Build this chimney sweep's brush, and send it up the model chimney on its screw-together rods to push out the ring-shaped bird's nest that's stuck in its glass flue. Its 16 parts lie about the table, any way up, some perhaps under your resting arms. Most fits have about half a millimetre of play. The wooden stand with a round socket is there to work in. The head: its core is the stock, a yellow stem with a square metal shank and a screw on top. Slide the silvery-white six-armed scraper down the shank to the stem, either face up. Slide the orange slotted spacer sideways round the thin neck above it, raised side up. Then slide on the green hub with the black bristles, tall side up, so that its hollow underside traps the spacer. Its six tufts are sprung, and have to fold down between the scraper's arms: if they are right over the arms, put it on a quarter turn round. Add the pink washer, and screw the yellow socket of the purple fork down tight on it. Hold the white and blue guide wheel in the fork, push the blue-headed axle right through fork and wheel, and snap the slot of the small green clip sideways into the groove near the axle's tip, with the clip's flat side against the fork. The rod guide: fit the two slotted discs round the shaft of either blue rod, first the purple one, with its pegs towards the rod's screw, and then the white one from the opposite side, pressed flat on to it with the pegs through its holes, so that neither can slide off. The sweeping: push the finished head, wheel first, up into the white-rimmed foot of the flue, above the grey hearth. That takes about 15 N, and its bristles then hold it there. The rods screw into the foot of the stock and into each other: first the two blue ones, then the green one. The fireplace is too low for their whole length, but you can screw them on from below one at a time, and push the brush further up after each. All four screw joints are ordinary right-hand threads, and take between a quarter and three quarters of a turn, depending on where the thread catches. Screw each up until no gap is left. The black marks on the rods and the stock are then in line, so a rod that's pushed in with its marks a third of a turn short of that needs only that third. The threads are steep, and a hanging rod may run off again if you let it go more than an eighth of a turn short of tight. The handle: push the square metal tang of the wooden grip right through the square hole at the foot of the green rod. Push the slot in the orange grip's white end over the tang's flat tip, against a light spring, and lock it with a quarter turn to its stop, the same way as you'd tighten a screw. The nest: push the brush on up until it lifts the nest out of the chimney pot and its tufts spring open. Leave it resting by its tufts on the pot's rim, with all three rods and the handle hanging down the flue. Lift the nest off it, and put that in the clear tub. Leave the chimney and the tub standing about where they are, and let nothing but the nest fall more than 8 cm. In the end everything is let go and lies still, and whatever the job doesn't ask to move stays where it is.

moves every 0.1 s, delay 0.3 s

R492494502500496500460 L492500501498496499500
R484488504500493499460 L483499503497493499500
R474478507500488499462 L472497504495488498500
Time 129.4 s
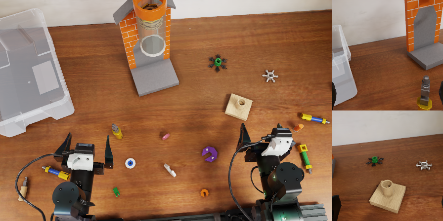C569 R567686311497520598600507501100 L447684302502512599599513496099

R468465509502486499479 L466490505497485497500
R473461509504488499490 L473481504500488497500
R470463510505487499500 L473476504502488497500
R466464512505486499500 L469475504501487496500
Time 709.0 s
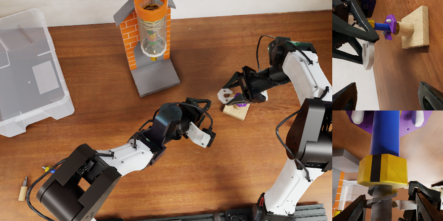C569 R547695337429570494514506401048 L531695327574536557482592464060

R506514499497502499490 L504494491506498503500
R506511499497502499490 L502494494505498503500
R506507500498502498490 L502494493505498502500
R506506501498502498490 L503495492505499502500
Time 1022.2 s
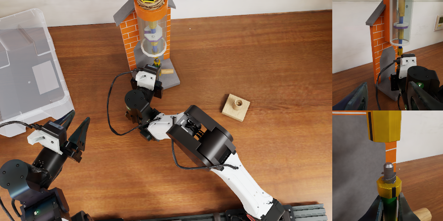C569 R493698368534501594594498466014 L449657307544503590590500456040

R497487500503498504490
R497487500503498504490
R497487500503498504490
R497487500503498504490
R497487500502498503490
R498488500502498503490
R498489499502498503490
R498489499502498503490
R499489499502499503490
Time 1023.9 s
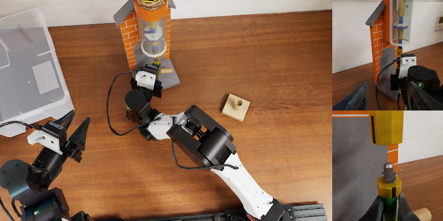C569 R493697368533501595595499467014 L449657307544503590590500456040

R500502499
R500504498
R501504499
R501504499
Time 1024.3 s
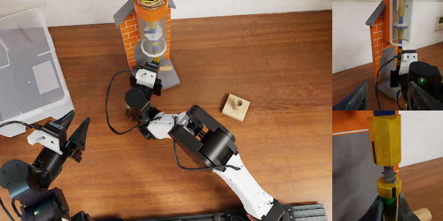C569 R493694368532500595595503468014 L449657307544503590590500456040

R501504498
R501504498
R501504498
R500503499
R501503499
R500503499
R500503499
R500503499
R499503498
R499503498
R499503499
R500503499
R499503499
R499503499
R499503499
R499503499
R499503499
R500502499
R500502499
R500503499
R500502499
R500502499
R501501499
R501499500
R501497500
R501496499
R500494499
R500493499
R501495499
R501497499
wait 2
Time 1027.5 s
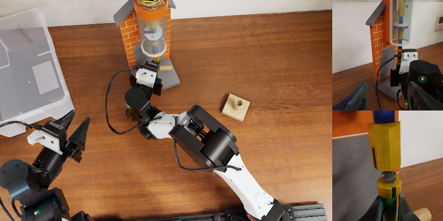C569 R493693368532500595595503468014 L449657307544503590590500456040

hold
hold
hold
hold
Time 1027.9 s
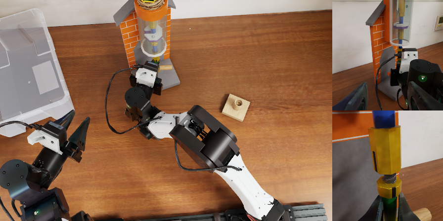C569 R493693368532500595595503468014 L449657307544503590590500456040

R501498500
R501496500
R500494500
R500493500
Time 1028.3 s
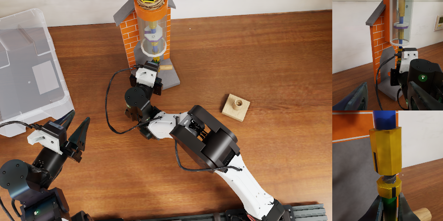C569 R493692368532500595595502468014 L449657307544503590590500456040

R500493500
R500494500
R500494500
R500494500
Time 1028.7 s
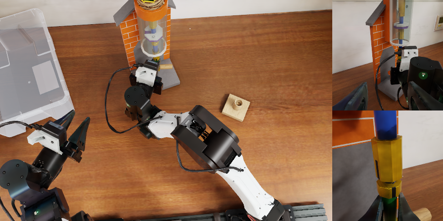C569 R493691368532500595595502468014 L449657307544503590590500456040

R500494500
R500494500
R500494501
R500495501
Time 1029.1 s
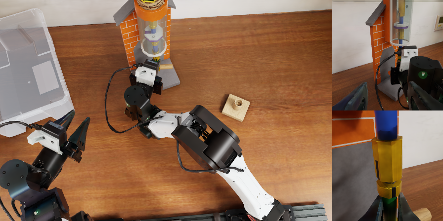C569 R493691368532500595595501468014 L449657307544503590590500456040

R499495501
R499495500
R499495500
R499495501
R500495501
R500495501
R499495500
R499493500
R499492500
R499492500
R499492500
R499493500
R499492500
R499493500
R499493500
R499493500
R499493500
R499493500
R499494500
R499494500
R499494500
R499494500
R499494500
R499494500
R499503500500501499490
R498511500499502498490
R498516500498502497490
R498516500498504498490
R497515500498506498490
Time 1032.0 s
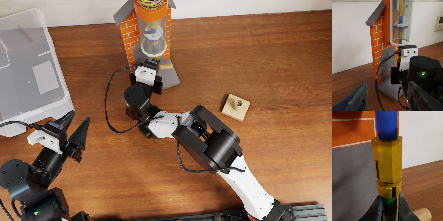C569 R493691368532501595595500468014 L449657307544503590590500456040

R497515500498508498490
R496516500499509499490
R497516500499509499490
R498522500498509497490
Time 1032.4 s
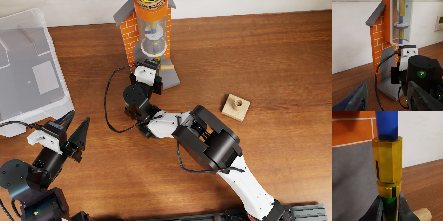C569 R493690367535501594594499465014 L449657307544503590590500456040

R498523500498508497490
R498523500497507496490
R497523500497505496490
R497523500497503497490
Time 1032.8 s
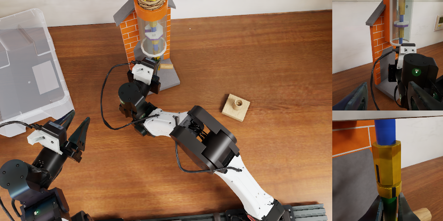C569 R493689367542500591591501458014 L449657307544503590590500456040

R497512501499502499490
R497500501501501501490
R497501501
R497501501
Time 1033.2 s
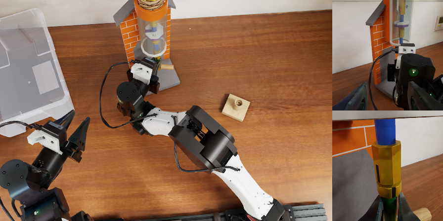C569 R494689367546500589589501454014 L449657307544503590590500456040

R497501501
R497502501
R497502501
R497501501
R497502501
R497502501
R497502501
R497501501
R497501501
R497501501
R497502502
R497499502501498501490
R498497502502496502490
R498497502502493502490
R498499502501490501490
R498499502500487500490
R498499502500485500490
R497499502500483501490
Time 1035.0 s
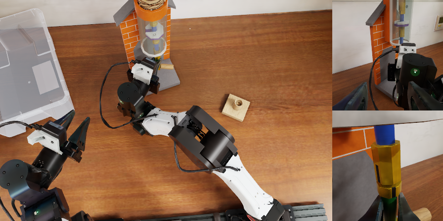C569 R494688367544500590590502456014 L449657307544503590590500456040

R497499503501483501490
R498499504501483501490
R500499505500483501490
R501499505500483500490
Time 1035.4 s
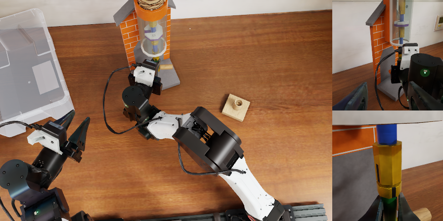C569 R492688366532500595595500468014 L449657307544503590590500456040

R500499505500483501490
R499499504500483501490
R499499503501483501490
R498499503501483501490
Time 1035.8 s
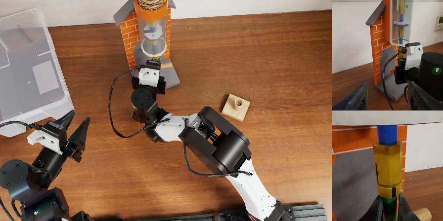C569 R492688366517501599599499483014 L449657307544503590590500456040

R498500503500483501490
R498500502500483500490
R498500501500483501490
R498500501500482501490
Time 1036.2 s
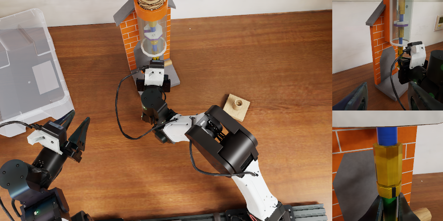C569 R492688367500501600600499500014 L449657307544503590590500456040

R498500500500482501490
R498500500500482501490
R498500499500482501490
R498500499500482501490
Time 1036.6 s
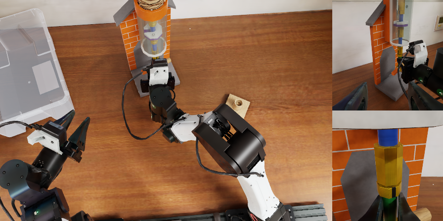C569 R492688367487501599599499513014 L449657307544503590590500456040

R498500499501482501490
R498500498500482501490
R497500497500482500490
R497500496500483500490
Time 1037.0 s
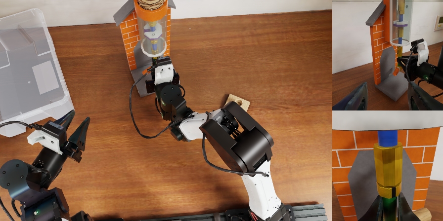C569 R492688368470501595595499530014 L449657307544503590590500456040

R497500496500484500490
R498500496500486501490
R499500496500488501490
R500500496500492501490
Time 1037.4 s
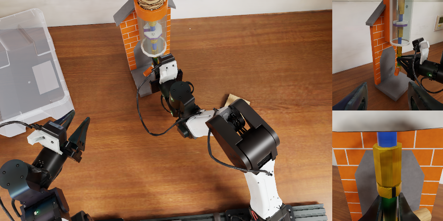C569 R491688368458501591591499542014 L449657307544503590590500456040

R500500496500494501490
R500502496500496500490
R501504497
R502504498
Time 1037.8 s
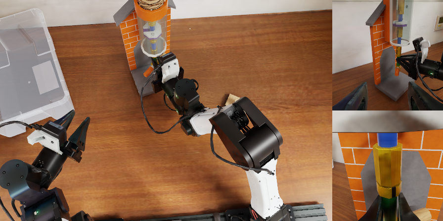C569 R491688368450501587587499550014 L449657307544503590590500456040

R502504498
R502504498
R502504498
R502504498
R502504499
R502503500
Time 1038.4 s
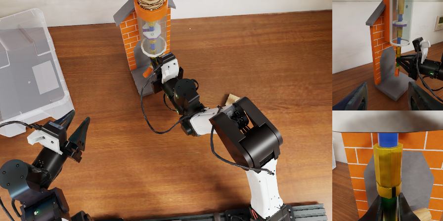C569 R490688367449501586586499551014 L449657307544503590590500456040

R502503500
R502503500
R502503500
R502503500
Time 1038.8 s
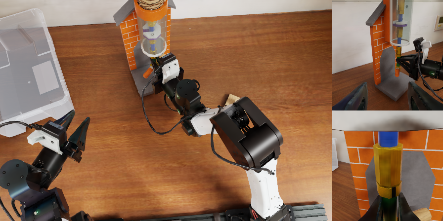C569 R490688367448500585585499552014 L449657307544503590590500456040

R502503500
R502503501
R502503501
R502503501
R501503500
